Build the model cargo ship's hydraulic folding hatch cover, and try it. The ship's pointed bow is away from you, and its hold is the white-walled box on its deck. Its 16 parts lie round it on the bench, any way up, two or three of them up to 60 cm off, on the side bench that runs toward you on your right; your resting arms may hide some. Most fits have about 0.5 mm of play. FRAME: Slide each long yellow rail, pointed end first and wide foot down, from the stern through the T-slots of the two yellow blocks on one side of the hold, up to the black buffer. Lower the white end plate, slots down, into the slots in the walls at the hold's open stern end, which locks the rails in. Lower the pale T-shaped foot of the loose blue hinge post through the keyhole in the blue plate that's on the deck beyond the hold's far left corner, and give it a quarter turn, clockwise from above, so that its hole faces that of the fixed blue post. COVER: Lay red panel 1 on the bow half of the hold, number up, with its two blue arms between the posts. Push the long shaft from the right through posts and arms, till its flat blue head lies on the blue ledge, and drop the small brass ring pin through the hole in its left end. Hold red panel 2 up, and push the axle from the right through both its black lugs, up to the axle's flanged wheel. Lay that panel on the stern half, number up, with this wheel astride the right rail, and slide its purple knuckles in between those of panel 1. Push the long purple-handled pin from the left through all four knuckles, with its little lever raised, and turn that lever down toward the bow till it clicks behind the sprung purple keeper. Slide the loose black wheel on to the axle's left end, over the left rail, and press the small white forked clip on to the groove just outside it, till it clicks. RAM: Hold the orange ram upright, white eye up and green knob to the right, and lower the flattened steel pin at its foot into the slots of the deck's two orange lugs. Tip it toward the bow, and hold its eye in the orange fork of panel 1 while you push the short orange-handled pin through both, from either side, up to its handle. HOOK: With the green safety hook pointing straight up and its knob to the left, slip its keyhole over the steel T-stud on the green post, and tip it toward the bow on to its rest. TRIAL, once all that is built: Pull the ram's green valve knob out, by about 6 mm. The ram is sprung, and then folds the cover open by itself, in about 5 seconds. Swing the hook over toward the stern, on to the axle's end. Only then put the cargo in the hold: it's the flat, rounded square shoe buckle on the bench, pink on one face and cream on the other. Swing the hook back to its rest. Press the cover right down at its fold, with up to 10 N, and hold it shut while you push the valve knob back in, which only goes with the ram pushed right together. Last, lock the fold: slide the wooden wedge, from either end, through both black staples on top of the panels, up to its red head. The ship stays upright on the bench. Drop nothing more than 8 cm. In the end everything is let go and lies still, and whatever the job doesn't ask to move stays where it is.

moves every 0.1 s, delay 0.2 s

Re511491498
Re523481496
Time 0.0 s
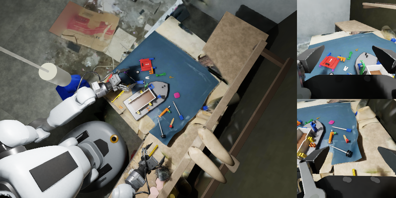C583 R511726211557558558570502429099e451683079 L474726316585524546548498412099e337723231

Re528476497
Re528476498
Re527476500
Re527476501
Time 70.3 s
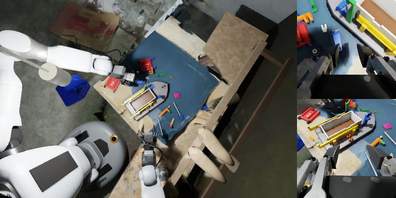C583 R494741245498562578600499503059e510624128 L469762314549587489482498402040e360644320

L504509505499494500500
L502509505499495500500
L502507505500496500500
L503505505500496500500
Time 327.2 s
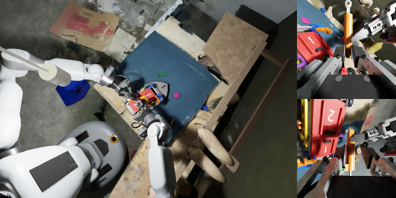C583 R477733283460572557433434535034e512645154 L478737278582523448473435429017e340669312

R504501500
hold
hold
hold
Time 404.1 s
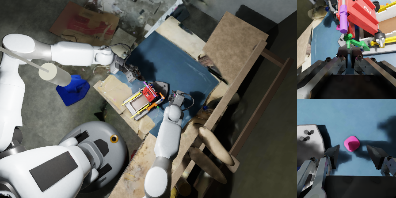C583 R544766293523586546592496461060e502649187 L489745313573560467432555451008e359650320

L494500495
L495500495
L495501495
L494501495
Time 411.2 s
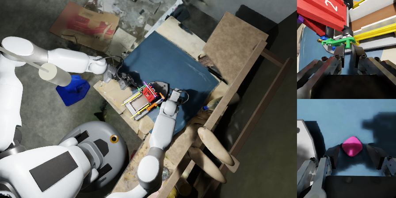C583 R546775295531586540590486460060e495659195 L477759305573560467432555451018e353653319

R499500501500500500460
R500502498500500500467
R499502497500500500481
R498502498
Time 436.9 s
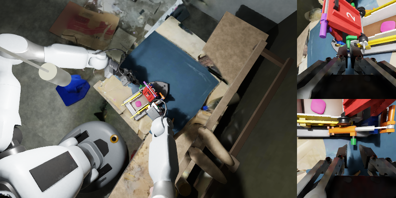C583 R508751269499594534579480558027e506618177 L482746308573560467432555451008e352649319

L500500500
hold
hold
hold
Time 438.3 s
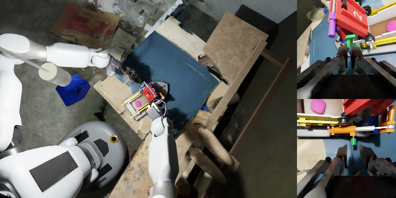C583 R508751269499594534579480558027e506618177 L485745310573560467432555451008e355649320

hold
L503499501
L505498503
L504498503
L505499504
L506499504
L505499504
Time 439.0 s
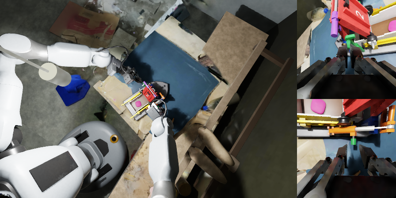C583 R508751269499594534579480558027e506618177 L487745311573560467432555451008e356649320

L504499504
L506500504
L505500504
L504500504
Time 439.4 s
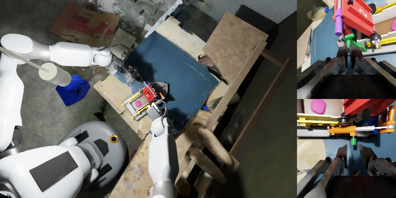C583 R508751269499594534579480558027e506618177 L489745312573560467432555451008e358650320

L505501504
L505501503
L504501504
L505502505
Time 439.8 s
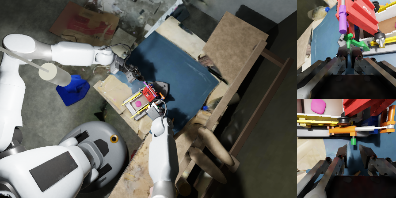C583 R508751269499594534579480558027e506618177 L490745313573560467432555451008e360650320

L504502504
L504502504
L504503505
L503502504
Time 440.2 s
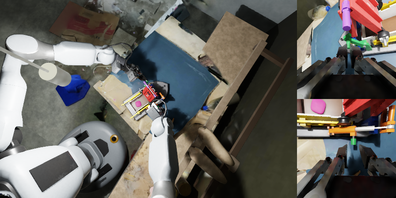C583 R508751269499594534579480558027e506618177 L492746315573560467432555451008e362651320

L501501502
hold
hold
hold
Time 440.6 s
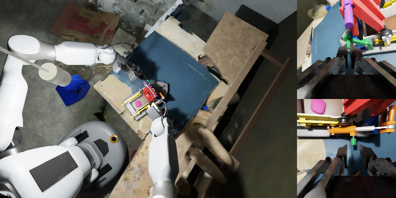C583 R508751269499594534579480558027e506618177 L493747315573560467432555451009e363651320

L500500501499500500514
L500500501499500500509
L500500500500500500505
hold
hold
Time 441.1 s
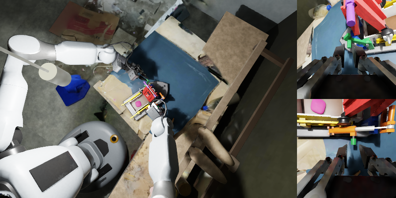C583 R508751269499594534579480558027e506618177 L493747316573560467433555451018e363651320

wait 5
L490492505
L481483509
L483471509500499507482
L490465503499498514482
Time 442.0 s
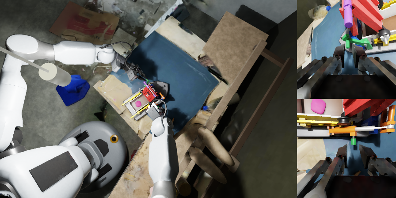C583 R508751269499594534579480558027e506618177 L489744318573560467433555450018e361649320

L505458495498498515491
L510462493498498517500
L520471485499498517500
L526477485499497517500
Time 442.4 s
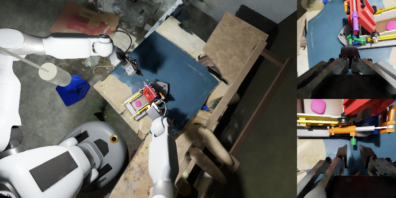C583 R508751269499594534579480558027e506618177 L486731317557575467423535447000e362640320

L516488490499499510500
L513499493500498508500
L510510491499497512500
L514507484499499511500
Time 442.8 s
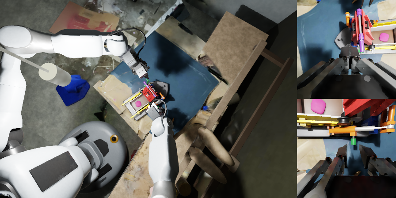C583 R508751269499594534579480558027e506618177 L493727313543584469420520443000e376635319

L507509494500498508500
L501510498500498506500
L499510497499499505500
L499509497499500505500
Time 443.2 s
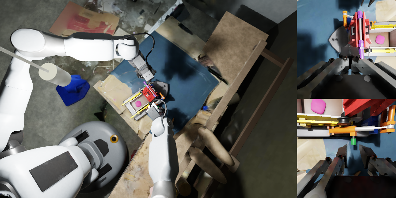C583 R508751269499594534579480558027e506618177 L496730307533589469419509442000e386634317

L500508498499499504500
L500507498499499503500
L499507497500499504500
L499507497500499504500
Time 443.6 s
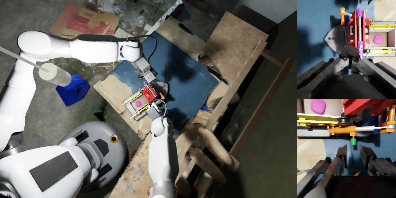C583 R508751269499594534579480558027e506618177 L496733306528590468419504441000e390635316

L500504497
L499503500
hold
hold
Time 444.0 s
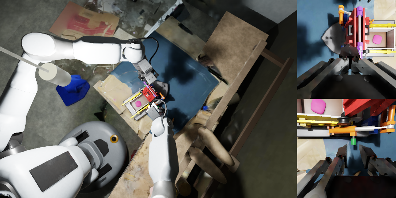C583 R508751269499594534579480558027e506618177 L496735305526591468420502441000e392636315

hold
L497501498
L495501496
L495501497
L496501498
L495501497
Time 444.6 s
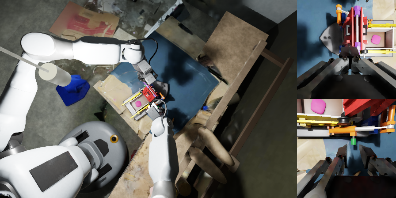C583 R508751269499594534579480558027e506618177 L494736304525591468419501441000e392636315

L496500498
L496500498
L495501497
L495501497
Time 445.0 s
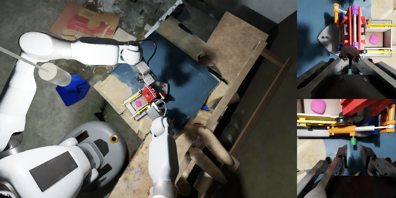C583 R508751269499594534579480558027e506618177 L493736303526591468420501440000e390636316

L494501496
L494502496
L494502497
L494503497
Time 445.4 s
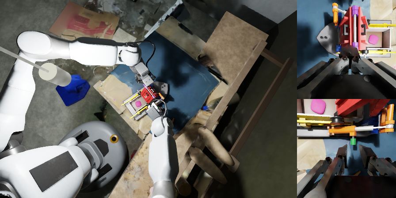C583 R508751269499594534579480558027e506618177 L492737302526591468420502440000e388636316

L493503496
L494503496
L493504496
L493505496
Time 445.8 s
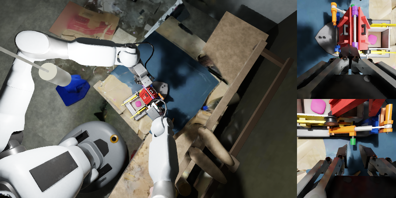C583 R508751269499594534579480558027e506618177 L490737301526591468420502440000e387636317

L493505496
L492506495
L491507495
L492507495
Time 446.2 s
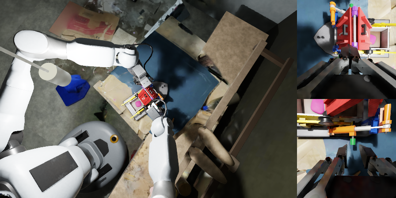C583 R508751269499594534579480558027e506618177 L489738300527591468420503440000e385636317

L491508494
L490509494
L490509494
L490510494
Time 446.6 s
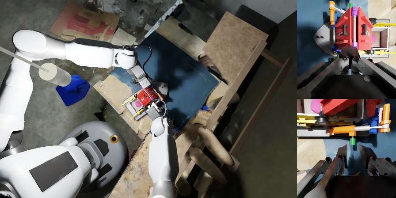C583 R508751269499594534579480558027e506618177 L488739299527591469420503440000e384636318

L491510494
L492509495
L492509495
L492509495
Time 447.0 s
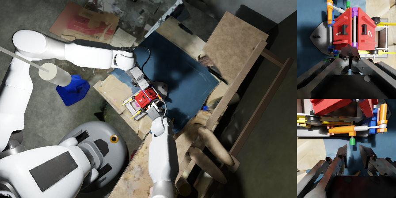C583 R508751269499594534579480558027e506618177 L486741298527591468420502440000e383637318

L493508496
L492509496
L492510496
L493509497
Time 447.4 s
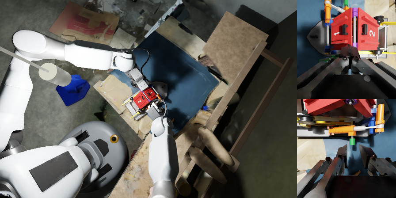C583 R508751269499594534579480558027e506618177 L485743297527591468420503440000e383638318

L493509497
L492510497
L493509497
L493509497
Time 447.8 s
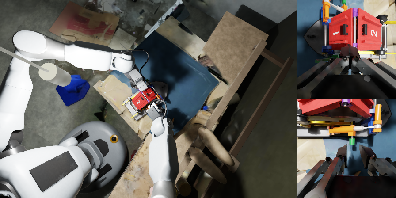C583 R508751269499594534579480558027e506618177 L484745296527591468420502440000e382638318

L493510497
L493509497
L494509498
L494510498
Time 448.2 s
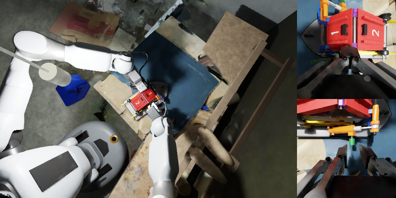C583 R508751269499594534579480558027e506618177 L483747295527591468420502440000e382639318

L494509498
L494509498
L494510498
L495509499
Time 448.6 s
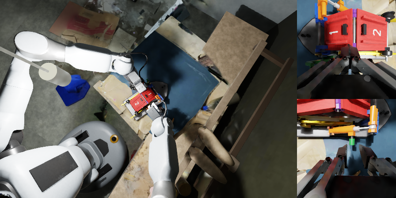C583 R508751269499594534579480558027e506618177 L482749295526591468420502440000e382640318

L495509499
L495509499
L495509499
L495510499
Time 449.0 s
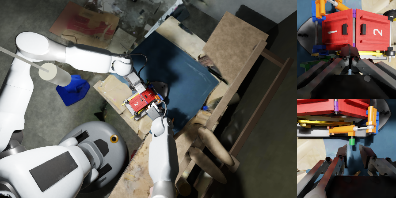C583 R508751269499594534579480558027e506618177 L482751294526591468420502440000e381641318

L495510500
L496510500
L496510500
L496510500
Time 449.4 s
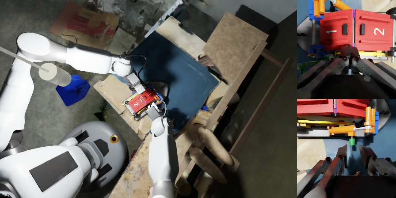C583 R508751269499594534579480558027e506618177 L481753294526591468420502440000e382642318

L496510500
L497510500
L497510500
L497510500
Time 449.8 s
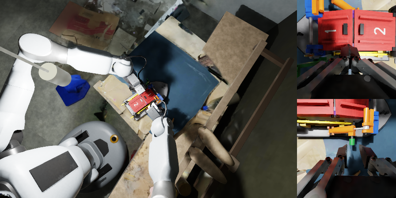C583 R508751269499594534579480558027e506618177 L481756294526591468420502440000e382643318

L497507501
L497505501
L498504501
L498503501
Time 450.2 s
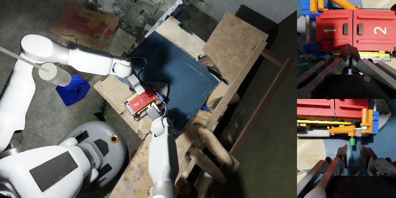C583 R508751269499594534579480558027e506618177 L481757293526591468420502440000e382644318

L498503501
L498503501
L498502501
L498502501
L498502501
L498502501
L498502500
L499502500
L499502500
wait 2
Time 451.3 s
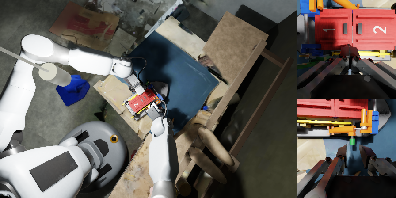C583 R508751269499594534579480558027e506618177 L480758294526591468420502440000e383644318

hold
R500505501
R500510503
R500508503
R500506503
R501506503
R499508503
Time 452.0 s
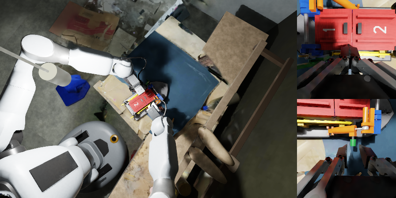C583 R509754270499594534579480558027e506620178 L480758294526591468420502440000e383644318

R500508503500500499500e502512500
R500508503e502512499
R499507504
R500504503
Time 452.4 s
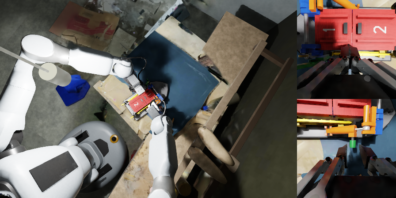C583 R508757271499594534578479559027e506623179 L480758294526591468420502440000e383644318

R500502502500500500473
R500501501500500500473
R499500501500500500484
R499500501500500500488
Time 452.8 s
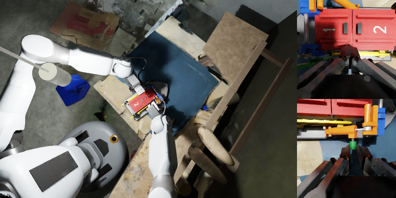C583 R509758271499594534579479558013e506625179 L480758294526591468420502440000e383644318

R499500501500500500489
R499500501500500500489
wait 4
R499500502
R498500503
R498500503
R498500502
